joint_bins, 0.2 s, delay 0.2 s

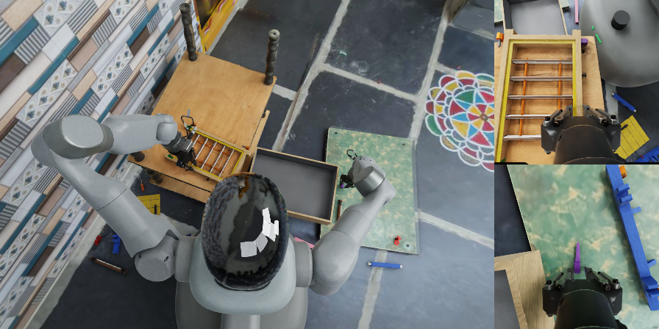R joints 9 56 -124 36 151 -38 -5, 466 -491 39, 0 0 -100, -29 -96 0, 23. L joints 103 53 -38 -109 -50 -4 40, 368 239 377, -9 -23 -97, -94 33 1, 20. Camera -41 0 1533, 36 2 -93, 9 -100 2

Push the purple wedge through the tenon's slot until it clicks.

126 126 138 127 120 125 130 0 128 128 128 128 128 128 128 0
